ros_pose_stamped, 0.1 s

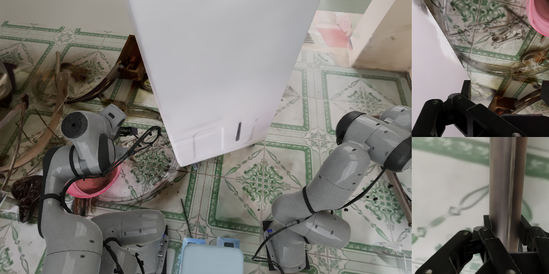R 280 -847 69, 0 0 -100, 2 -100 0, 38. L 346 355 376, 44 -2 -90, 0 100 -2, 89. Camera -147 34 1214, 48 -1 -88, -4 -100 -1
right_pose: {position: {x: 0.2797, y: -0.8472, z: 0.0687}, orientation: {x: -1.000, y: -0.011, z: -0.001, w: 0.002}}
right_gripper: {position: 0.0377}
left_pose: {position: {x: 0.3459, y: 0.3548, z: 0.3757}, orientation: {x: -0.003, y: 0.974, z: -0.008, w: 0.227}}
left_gripper: {position: 0.0888}

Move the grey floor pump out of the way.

right_pose: {position: {x: 0.2818, y: -0.8483, z: 0.0727}, orientation: {x: -1.000, y: -0.004, z: -0.001, w: 0.002}}
right_gripper: {position: 0.0000}
